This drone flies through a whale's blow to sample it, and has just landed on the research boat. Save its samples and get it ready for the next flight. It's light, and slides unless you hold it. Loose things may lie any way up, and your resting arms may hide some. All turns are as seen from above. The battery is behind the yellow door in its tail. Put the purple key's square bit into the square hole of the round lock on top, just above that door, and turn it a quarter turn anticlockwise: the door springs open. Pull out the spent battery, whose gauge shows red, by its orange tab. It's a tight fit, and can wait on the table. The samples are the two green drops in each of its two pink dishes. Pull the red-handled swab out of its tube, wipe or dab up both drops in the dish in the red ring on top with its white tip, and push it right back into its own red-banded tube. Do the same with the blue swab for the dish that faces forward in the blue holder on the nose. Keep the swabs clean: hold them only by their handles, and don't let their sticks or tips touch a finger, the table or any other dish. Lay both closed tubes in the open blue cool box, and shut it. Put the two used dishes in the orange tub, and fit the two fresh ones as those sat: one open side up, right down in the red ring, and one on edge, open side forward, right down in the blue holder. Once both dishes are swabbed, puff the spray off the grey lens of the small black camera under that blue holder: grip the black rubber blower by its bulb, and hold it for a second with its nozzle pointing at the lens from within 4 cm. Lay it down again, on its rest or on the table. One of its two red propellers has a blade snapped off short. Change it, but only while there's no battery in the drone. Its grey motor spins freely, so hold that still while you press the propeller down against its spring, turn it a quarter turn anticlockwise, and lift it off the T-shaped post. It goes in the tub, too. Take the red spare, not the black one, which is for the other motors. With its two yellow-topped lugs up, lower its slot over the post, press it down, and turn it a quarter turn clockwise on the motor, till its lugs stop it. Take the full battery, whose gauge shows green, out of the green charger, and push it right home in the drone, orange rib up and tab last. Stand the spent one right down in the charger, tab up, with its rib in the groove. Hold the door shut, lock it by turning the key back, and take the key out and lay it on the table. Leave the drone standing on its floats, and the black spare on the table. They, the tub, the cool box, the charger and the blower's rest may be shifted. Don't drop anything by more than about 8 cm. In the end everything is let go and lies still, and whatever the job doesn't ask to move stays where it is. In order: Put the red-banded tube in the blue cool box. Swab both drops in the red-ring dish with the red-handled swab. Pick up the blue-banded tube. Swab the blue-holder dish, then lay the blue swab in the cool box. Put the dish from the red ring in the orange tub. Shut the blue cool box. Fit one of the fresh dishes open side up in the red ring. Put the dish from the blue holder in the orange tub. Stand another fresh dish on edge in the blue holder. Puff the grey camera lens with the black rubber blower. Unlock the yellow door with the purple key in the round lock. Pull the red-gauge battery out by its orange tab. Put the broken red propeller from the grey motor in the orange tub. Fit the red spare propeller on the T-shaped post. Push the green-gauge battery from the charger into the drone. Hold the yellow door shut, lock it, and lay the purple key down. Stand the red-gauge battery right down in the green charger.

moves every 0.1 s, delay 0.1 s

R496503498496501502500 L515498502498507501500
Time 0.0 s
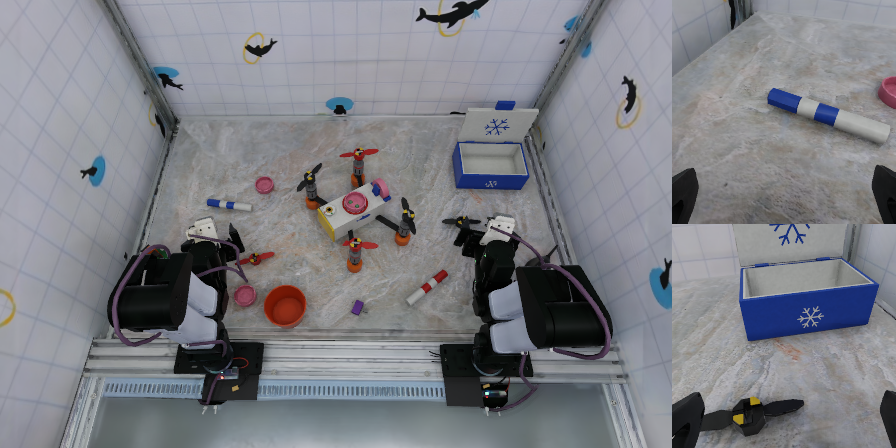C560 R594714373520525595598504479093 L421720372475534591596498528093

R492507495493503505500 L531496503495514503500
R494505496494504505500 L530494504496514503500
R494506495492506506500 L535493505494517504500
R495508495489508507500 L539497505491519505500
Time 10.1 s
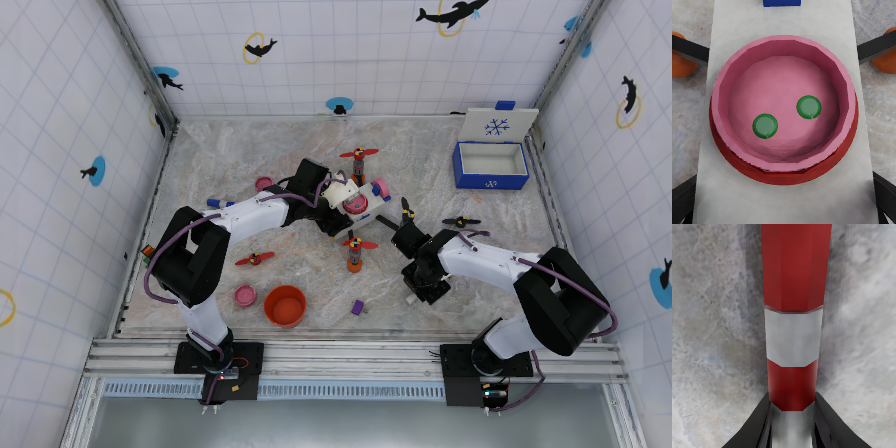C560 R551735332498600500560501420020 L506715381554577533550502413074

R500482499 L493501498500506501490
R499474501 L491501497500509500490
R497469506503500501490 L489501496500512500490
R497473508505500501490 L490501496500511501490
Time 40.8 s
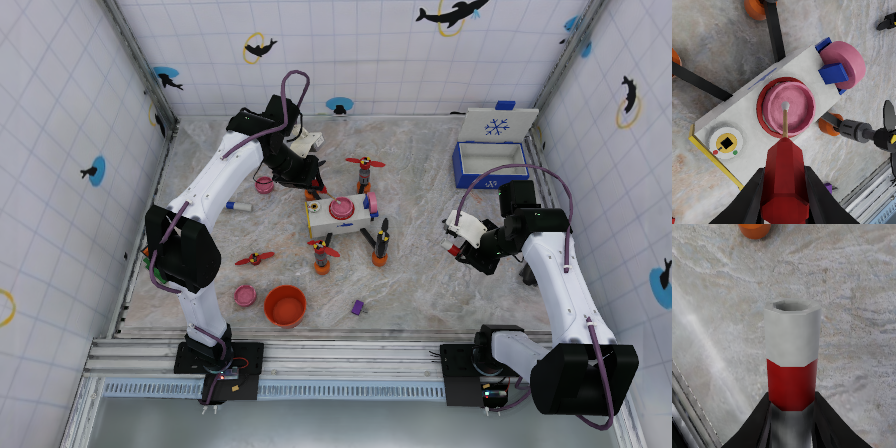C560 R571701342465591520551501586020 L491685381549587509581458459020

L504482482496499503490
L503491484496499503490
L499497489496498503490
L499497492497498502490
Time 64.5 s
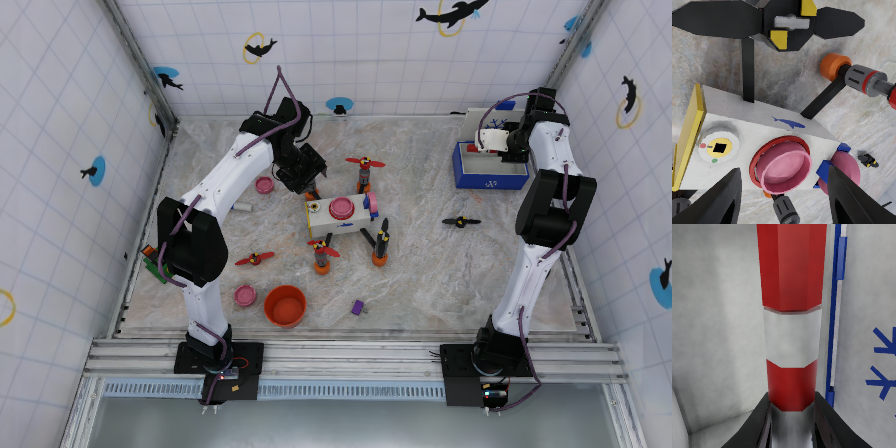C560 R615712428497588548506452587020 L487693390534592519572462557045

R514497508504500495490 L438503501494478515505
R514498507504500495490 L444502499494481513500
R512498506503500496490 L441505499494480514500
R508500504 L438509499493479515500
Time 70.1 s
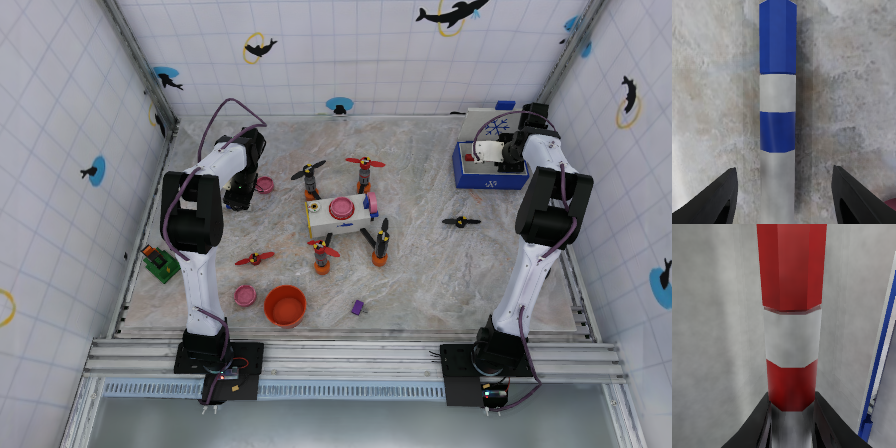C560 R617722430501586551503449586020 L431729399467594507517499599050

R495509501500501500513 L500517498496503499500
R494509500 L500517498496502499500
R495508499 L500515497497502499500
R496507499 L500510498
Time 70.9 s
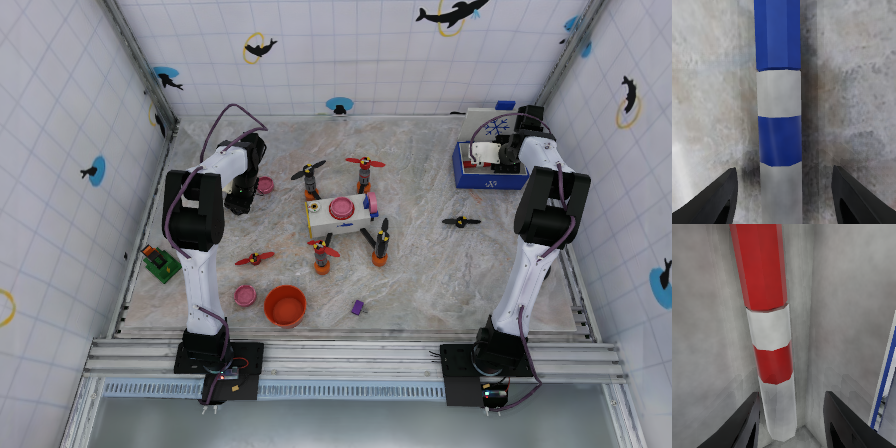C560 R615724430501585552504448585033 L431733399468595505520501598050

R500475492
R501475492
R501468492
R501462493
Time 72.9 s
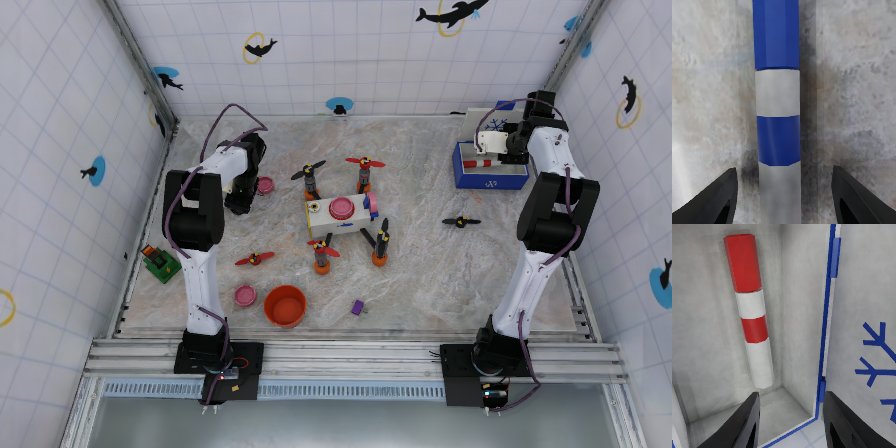C560 R615709427501585553504447585033 L431733399468595505520501598050

R501508498
R501507499
R501507500
R500506500
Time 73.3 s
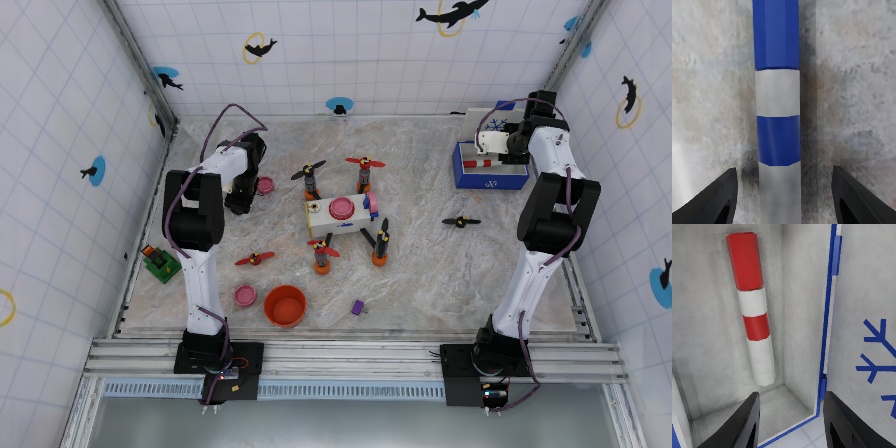C560 R615710426501585553504447585033 L431733399468595505520501598050

R499506500
R498506500
R498506500
R499506500
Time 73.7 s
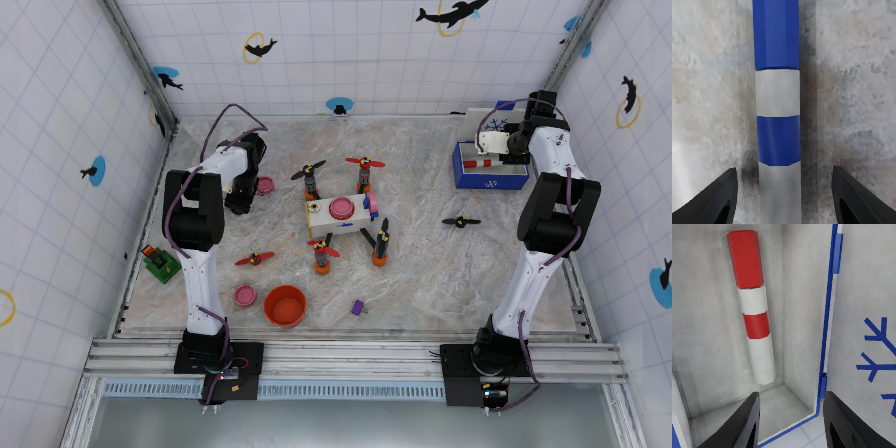C560 R615710426501585553504447585033 L431733399468595505520501598050

R499506500 L499499500499500500460
R499506500 L499499500499500500460
R499506500 L500499500499500500469
R499506500 L500499501500500500481
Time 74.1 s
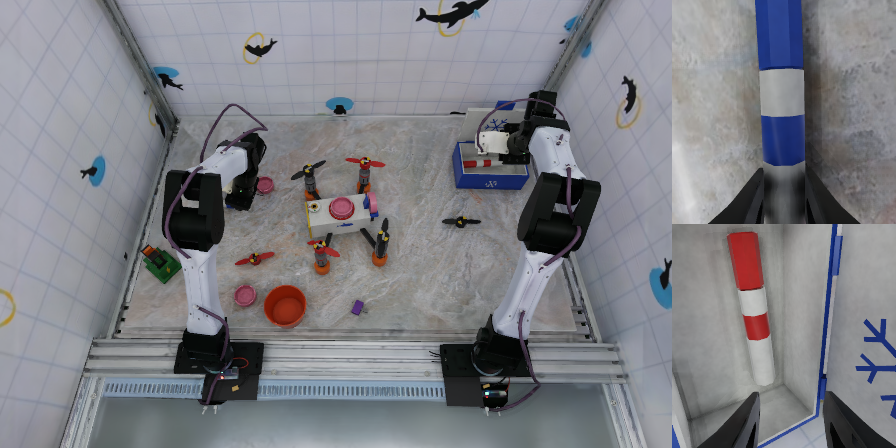C560 R615709426501585553503447585033 L431733399468595505520501598020

R500505500 L500499501500500500481
R500505500 L500499501500500500481
R500503500
R500502501
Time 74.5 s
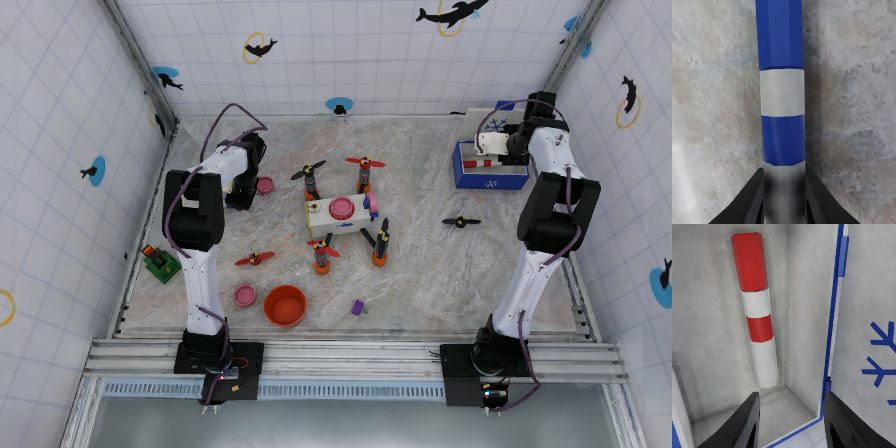C560 R615711426501586552504448585033 L431733399468595505520501598020

hold
hold
hold
hold
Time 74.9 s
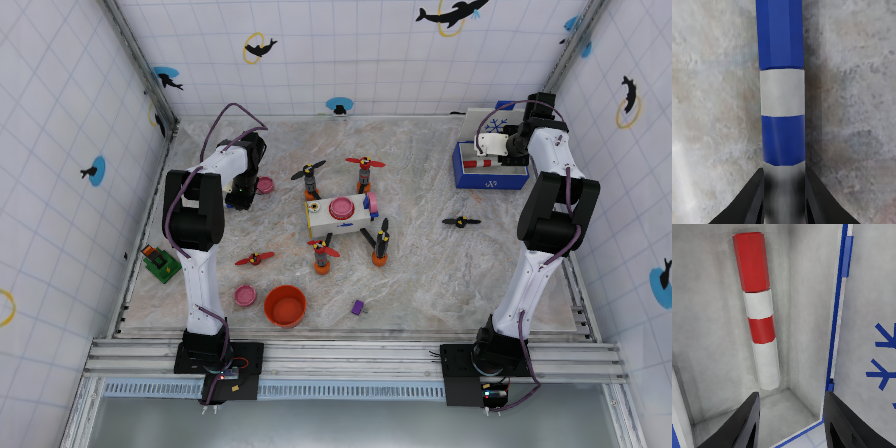C560 R615711426501585552504448585033 L431733399468595505520502598020

hold
R486493495500497503500 L500492500
R473488489500493506500 L500483500
R462483484500490508500 L500476500
R466477485501491506500 L500478499
R461466484503489507500 L500478497500503500490
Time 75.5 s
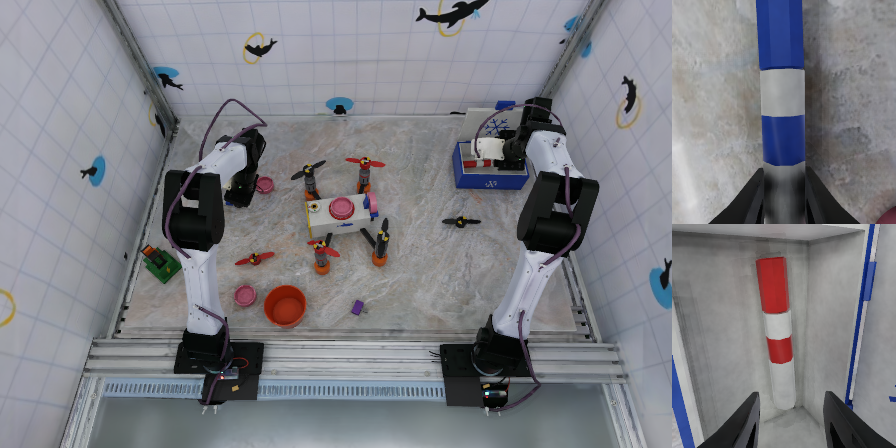C560 R609714423493587549502451587033 L431730399468595504520502598020

R457461481503488508500 L501475497500507500490
R453462476502487509500 L501471498501510499490
R461469478501489507500 L502470500503509499490
R459472476501489508500 L504468500504512499490
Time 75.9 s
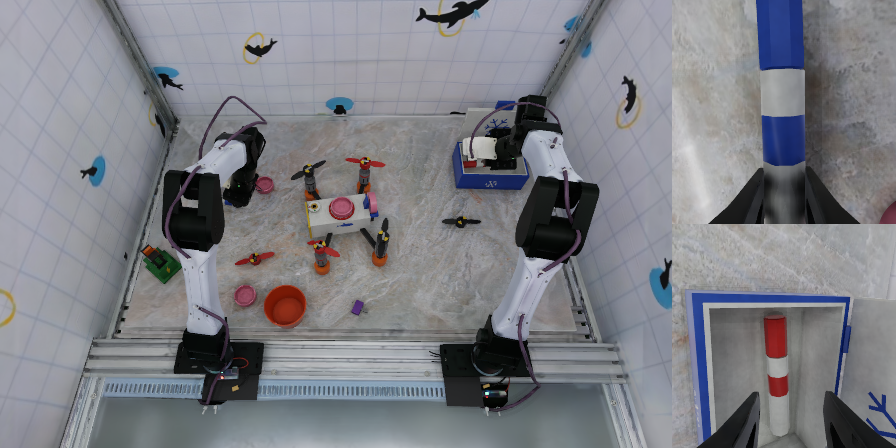C560 R600708421483585550498449586033 L431728398468595502524506597020

R458473474500488508500 L505466499505514499490
R453471471500487509500 L507467497504517498490
R461471477501489508500 L505473496503514499490
R461470475501489508505 L508478494502515499490
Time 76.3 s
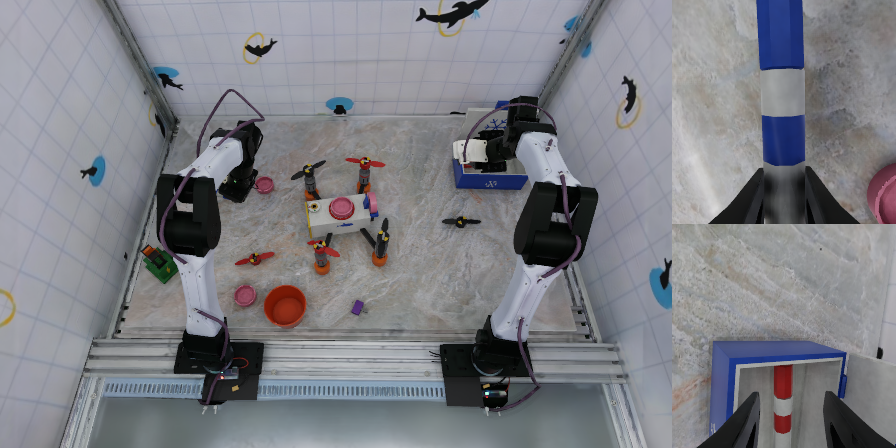C560 R588704416470583548492448585033 L431721398470595508536504593020

R460471473501489509505 L510480492501516499490
R454471469500487510500 L512479490501518499490
R461473473500489508500 L512478493503515498490
R461472473501489508500 L512477493503516498490
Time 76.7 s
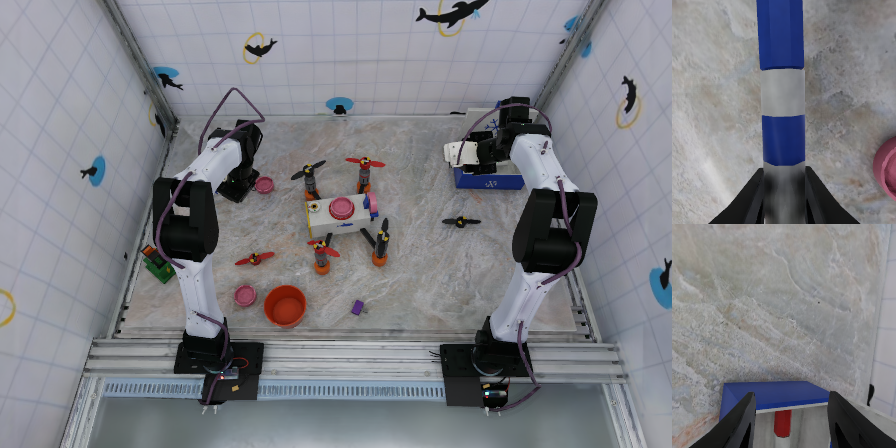C560 R577700411459580545488447584038 L433719396471595510548506587020

R460473471500488509500 L513478493503517498490
R455472467500487510500 L514479491503519499490
R462473472500489509500 L513481493504515499490
R462473471500489509505 L513480494504516498490
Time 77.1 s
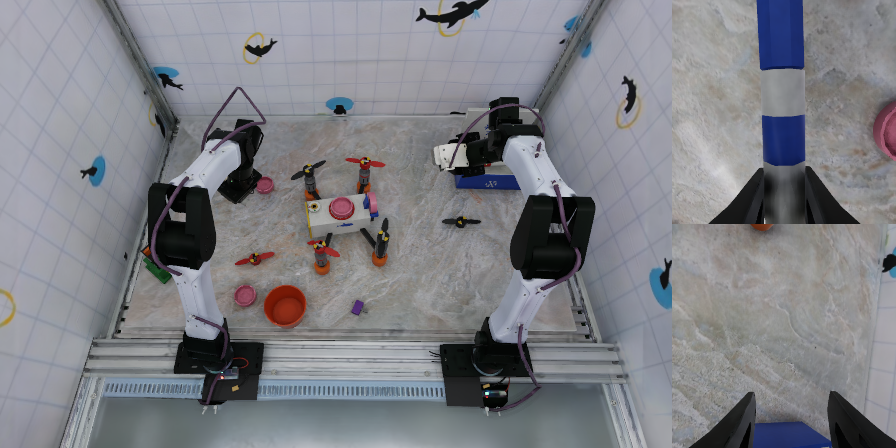C560 R566697407449576540483445582038 L436716394473596512560507580020

R461472470500489509505 L513479495505516498490
R456472466500487510500 L515478494504518498490
R464473470500489509500 L514480496505515498490
R464473470500489509500 L514480496505516498490
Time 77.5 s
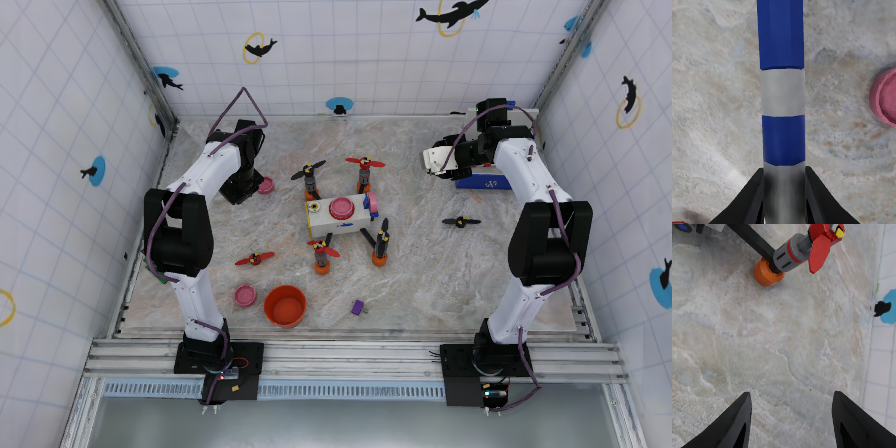C560 R557693403441572536479443580042 L438713392475596515569506572020

R463473469499489510500 L513481493504517498490
R457472465499487511500 L514479492504519498490
R465474469499490509500 L513480495505515498490
R466473469499490509505 L514481494505516498490
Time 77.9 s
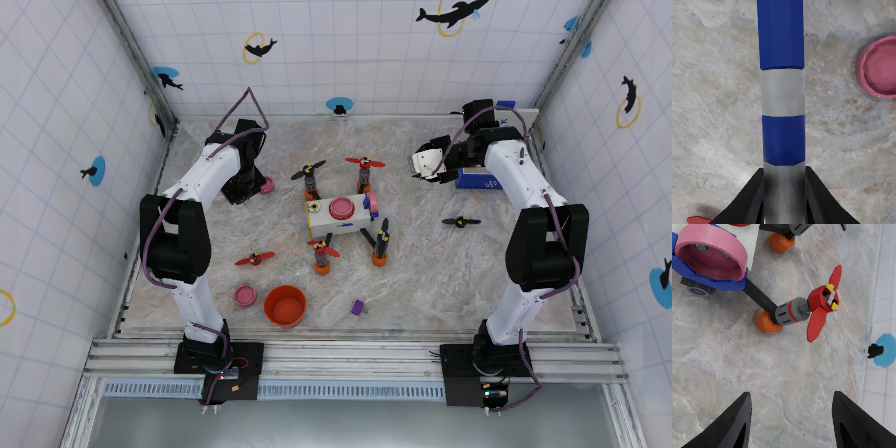C560 R544689397431566528474441576042 L441709390479596518579506561020

R465472468498490510505 L514482492504517498490
R459471465498488511500 L515481491504519498490
R467473469498490510500 L513482493504515497490
R468472470499490510500 L513482492504516497490
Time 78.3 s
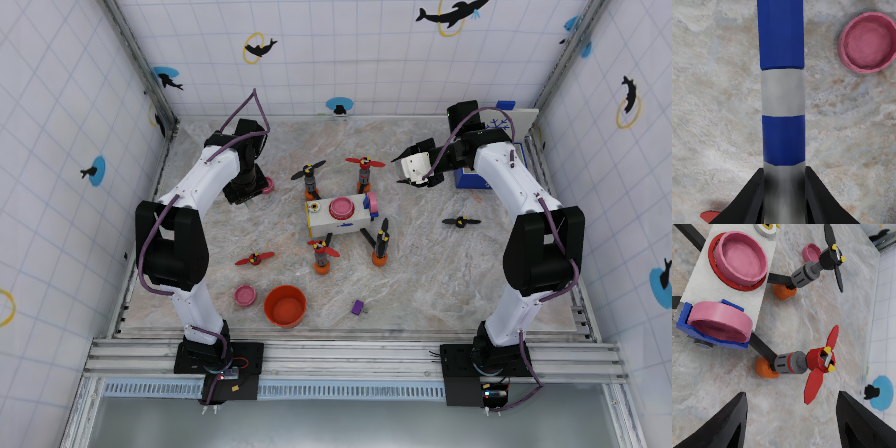C560 R535687392424562521471440574047 L443707389482596521586506551020

R467471470499490511500 L514482491504517498490
R461469467499488512500 L516481488504519498490
R467470471500491510500 L514482490504516498490
R468469473500491511500 L513482490504516497490
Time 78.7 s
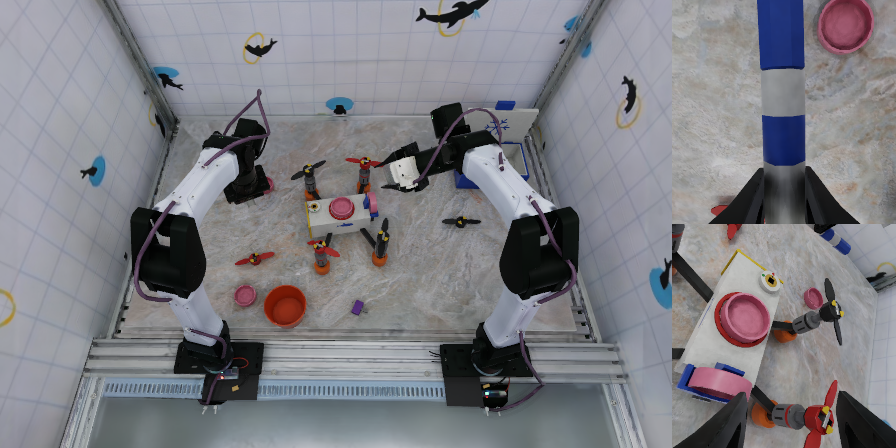C560 R523683385417555510467438571047 L446704386486596523593505537020

R467468472500490511500 L513483490504517497490
R461467469500488512500 L515482488503519497490
R469471473500490510500 L514483490504515498490
R468474476500489512500 L515483490504517497490
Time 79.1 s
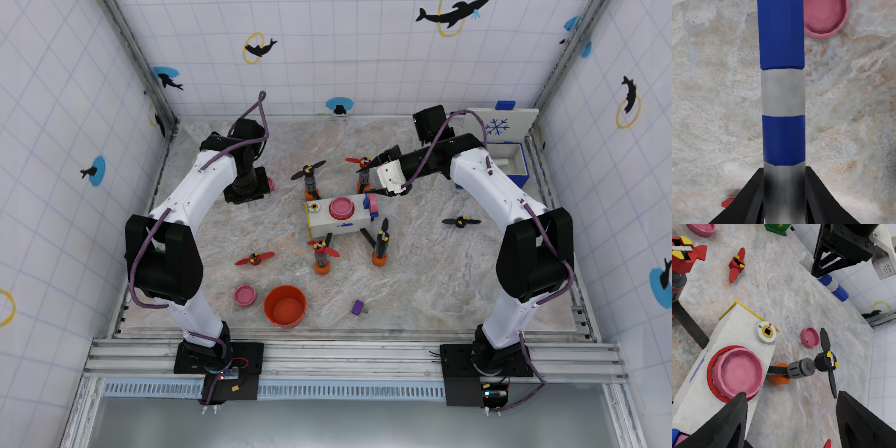C560 R513679379413549501465435568047 L448701384490596524597504524020

R466477478500487513500 L516482489504519497490
R464480478500486513500 L516481488504519497490
R473486482498489509500 L518479486504523497490
R486489490498494506500 L520477484504526497490
